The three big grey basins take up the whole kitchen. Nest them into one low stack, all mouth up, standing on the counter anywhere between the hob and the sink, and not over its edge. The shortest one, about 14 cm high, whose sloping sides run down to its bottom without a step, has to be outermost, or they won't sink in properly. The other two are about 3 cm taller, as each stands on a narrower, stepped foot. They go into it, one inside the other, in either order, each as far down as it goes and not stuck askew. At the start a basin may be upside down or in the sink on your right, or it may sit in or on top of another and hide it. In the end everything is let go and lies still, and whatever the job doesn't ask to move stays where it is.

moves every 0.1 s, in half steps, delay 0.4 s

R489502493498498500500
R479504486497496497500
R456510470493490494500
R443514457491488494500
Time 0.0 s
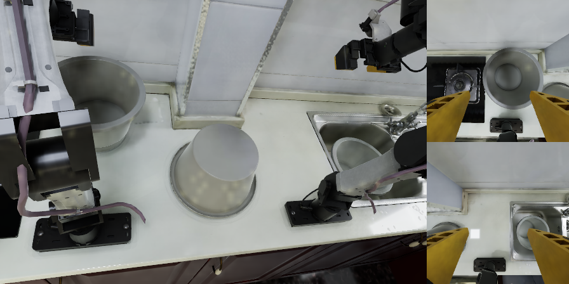C550 R617592402493587549599498517094 L441591369490586549598501519094

R455508458494492492500
R457504456498494491500
R454508453496494491500
R445516449494492490500
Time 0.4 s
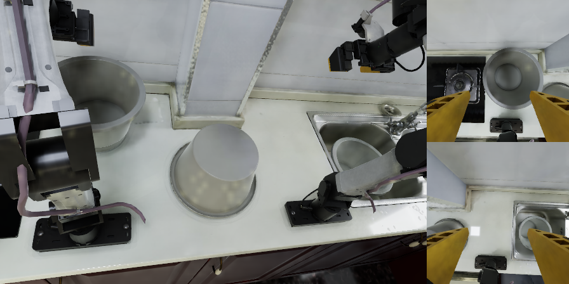C550 R611594400491589545597498524094 L441591369490586549598501519094

R466510465498498493500
R468512463500498494492
R463514458498496491492
R449518448498490491500
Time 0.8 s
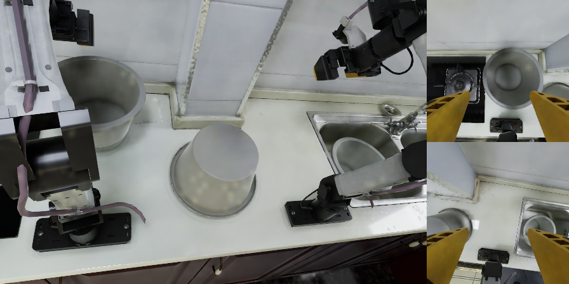C550 R600596392490591539594496533094 L441591369490586549598501519094

R469512466500498494500
R471514466500498494490
R467516461502496492490
R453522449500490492495
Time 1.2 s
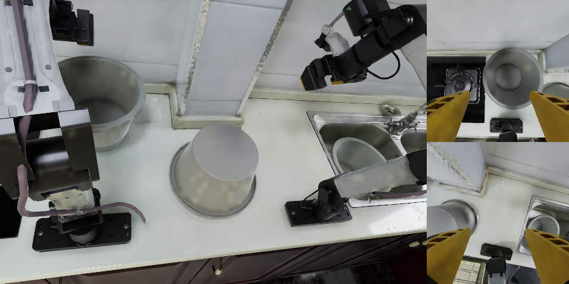C550 R591600386490593535591494541087 L441591369490586549598501519094

R472514464502498492500
R473514466502498492489
R467520461502496490489
R454528451501492490494
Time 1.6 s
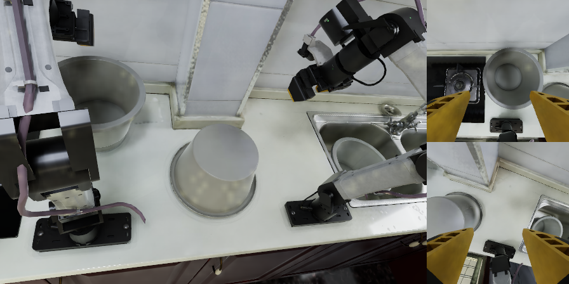C550 R582603378491595531587492549078 L441591369490586549598501519094

R469522467500498492500
R469522467502500490489
R465522460504496491490
R455528449505492489495
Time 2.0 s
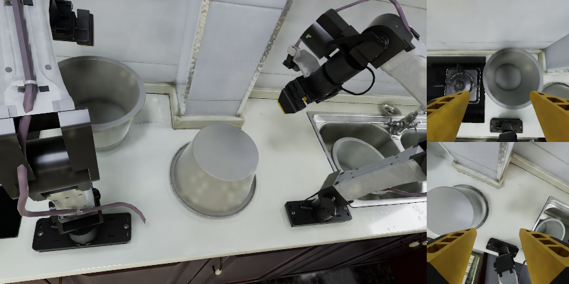C550 R574606370491595529582490556067 L441591369490586549598501519094

R469522466504496491500
R469520466506498491489
R465522460508496492489
R455526449509492490495
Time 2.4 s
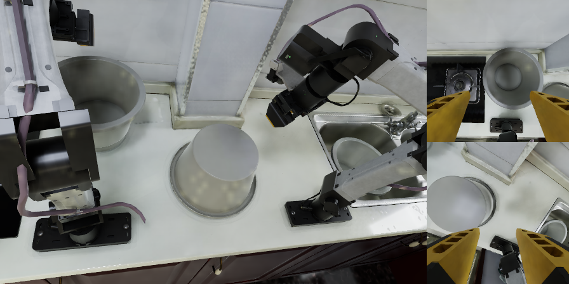C550 R567610362493596527577488562057 L441591369490586549598501519094

R467520467508496492500
R465518466510498494489
R458516461512496495489
R449520450512492495495
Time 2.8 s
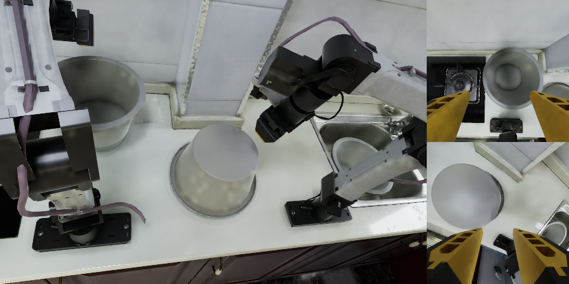C550 R560614353496596527572484568047 L441591369490586549598501519094

R457510466511496499500
R457508466512496501490
R450510463514494501490
R442518450515492498494
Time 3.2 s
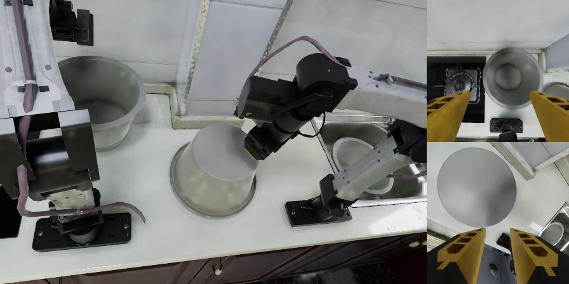C550 R554620344502596528566478572037 L441591369490586549598501519094

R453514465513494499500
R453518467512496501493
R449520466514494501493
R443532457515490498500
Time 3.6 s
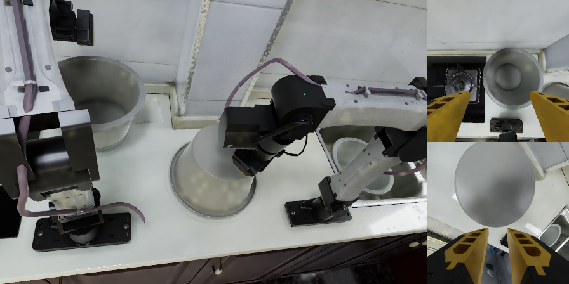C550 R548624336504595532560472575028 L441591369490586549598501519094

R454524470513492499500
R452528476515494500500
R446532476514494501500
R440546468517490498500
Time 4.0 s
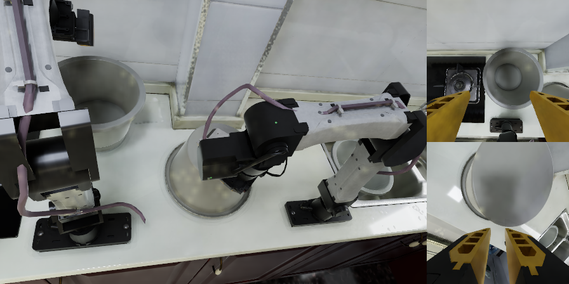C550 R542630328507593536555466577021 L441591369490586549598501519094

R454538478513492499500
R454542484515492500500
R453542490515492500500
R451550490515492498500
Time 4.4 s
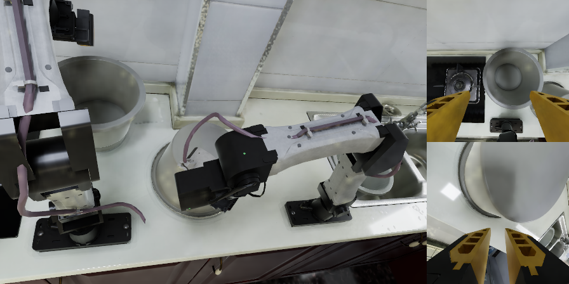C550 R536637322511591541549460577021 L441591369490586549598501519094

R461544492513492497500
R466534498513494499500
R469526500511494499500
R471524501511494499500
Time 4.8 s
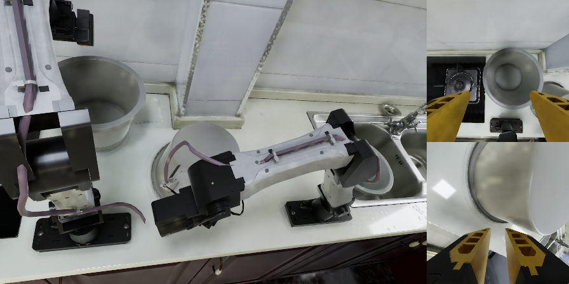C550 R531646319514588545543453577021 L441591369490586549598501519094

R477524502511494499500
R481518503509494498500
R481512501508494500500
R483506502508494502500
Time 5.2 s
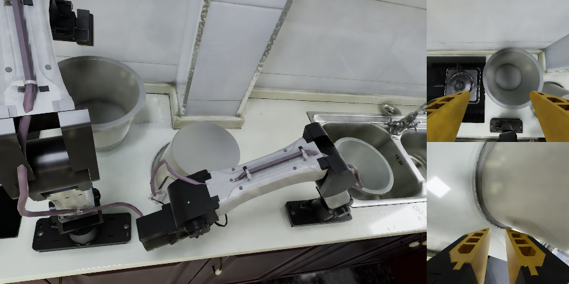C550 R527654318517586549540449576021 L441591369490586549598501519094

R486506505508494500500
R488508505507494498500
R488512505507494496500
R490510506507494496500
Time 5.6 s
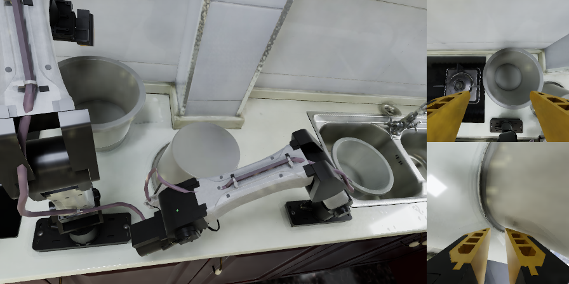C550 R526658318519584550538446575021 L441591369490586549598501519094

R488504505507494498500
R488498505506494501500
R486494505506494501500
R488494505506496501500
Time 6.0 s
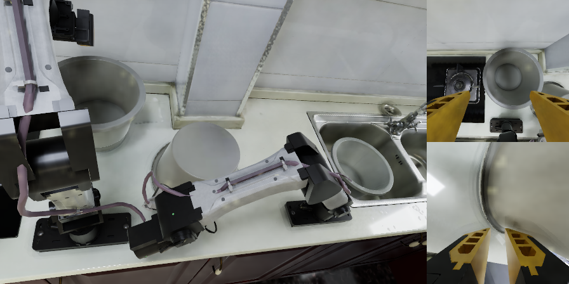C550 R526660318521583551537445575021 L441591369490586549598501519094

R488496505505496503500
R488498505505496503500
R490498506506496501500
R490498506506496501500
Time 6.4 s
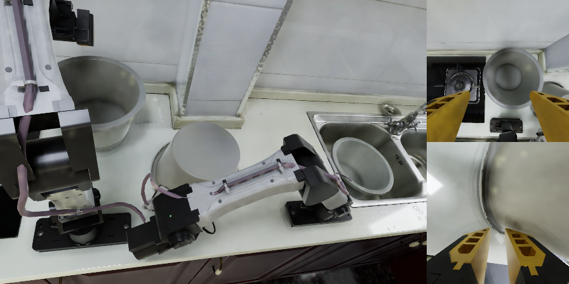C550 R526660318522583552536444575021 L441591369490586549598501519094

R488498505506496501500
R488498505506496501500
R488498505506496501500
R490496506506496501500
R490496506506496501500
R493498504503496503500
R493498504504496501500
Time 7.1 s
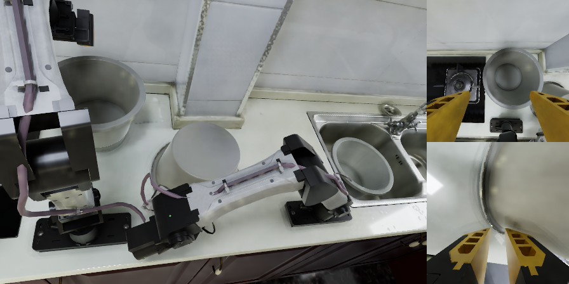C550 R526660318522583552536444575021 L441591369490586549598501519094

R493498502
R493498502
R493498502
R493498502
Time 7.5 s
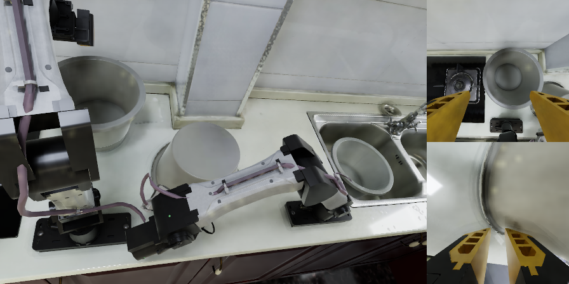C550 R525660318521582553536443574021 L441591369490586549598501519094

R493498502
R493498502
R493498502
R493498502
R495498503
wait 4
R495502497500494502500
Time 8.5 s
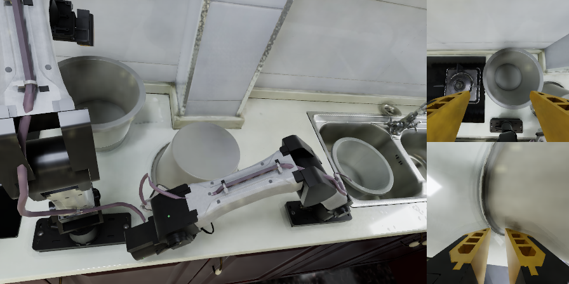C550 R524660318520582554535443574021 L441591369490586549598501519094

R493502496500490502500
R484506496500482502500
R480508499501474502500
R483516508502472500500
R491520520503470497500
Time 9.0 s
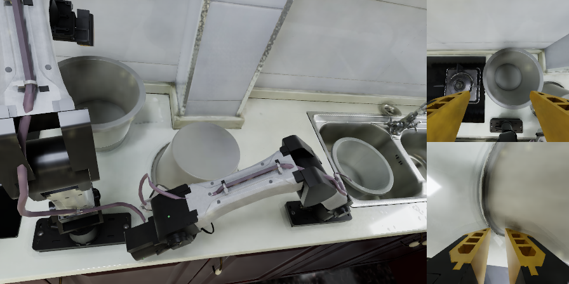C550 R524660318519582555534442574021 L441591369490586549598501519094

R501522529503478497500
R506518533500486498500
R507502529500492500500
R504498526
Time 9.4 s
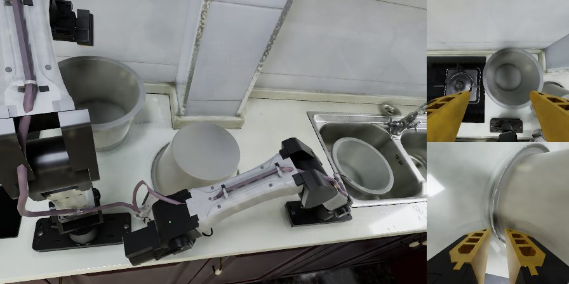C550 R520663318511582556526443578021 L441591369490586549598501519094

R507506522
R507510520
R509516521
R510522519498506500500
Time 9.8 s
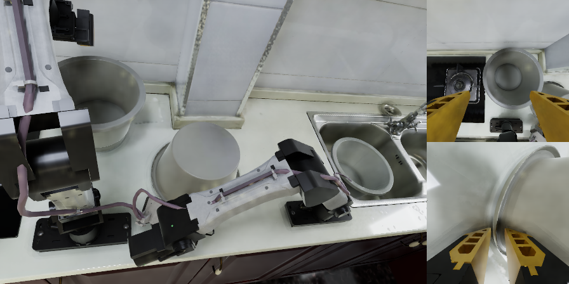C550 R520668320508581558517441579021 L441591369490586549598501519094

R512528517496506499500
R512530517497508497500
R515534516495508497500
R515534516495508497480
